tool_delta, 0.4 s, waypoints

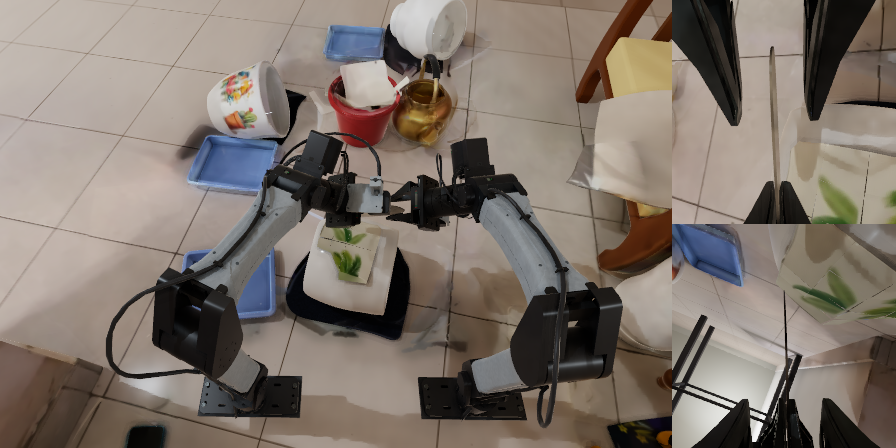R 108 657 441, -75 60 27, -3 37 -93, 36. L 52 654 441, 64 72 27, -5 39 -92, 4. Camera 1008, -1 85 52, 100 2 0

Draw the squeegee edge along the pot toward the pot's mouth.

R500500500500500500485 L500500500500500500496
